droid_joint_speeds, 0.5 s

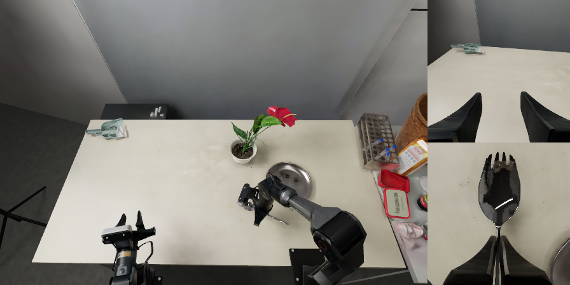R joints 43 99 -55 3 52 -34, 232 -135 63, -2 -1 -100, 91 -42 -1, 4. L joints 17 1 -2 1 21 -3, 173 326 179, 95 16 -27, 17 -98 2, 46. Camera -83 31 1001, 56 2 -83, 1 -100 -2

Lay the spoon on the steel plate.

[-0.09, 0.01, -0.01, -0.01, 0.01, -0.06, 1.00, 0.00, 0.00, 0.00, 0.00, 0.00, 0.00, 0.54]
